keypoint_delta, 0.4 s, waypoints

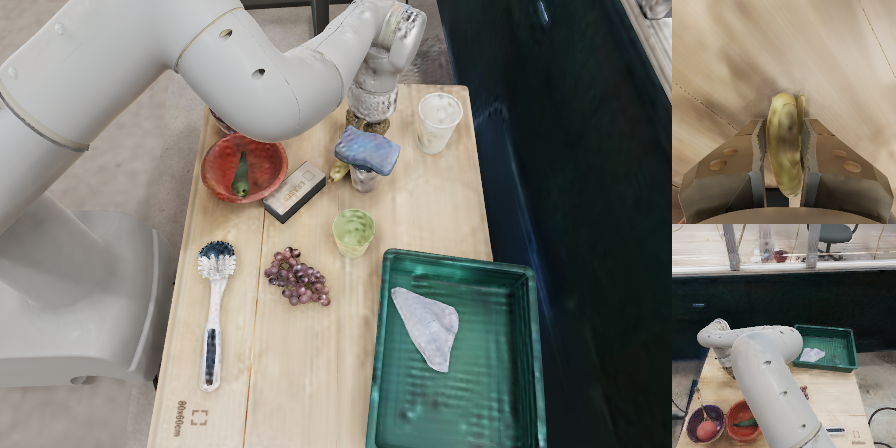R 55 833 613, -14 98 -16, 75 0 -67, 31. Camera 853, 0 89 45, 100 0 0

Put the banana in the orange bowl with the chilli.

R482473528523500479477501520
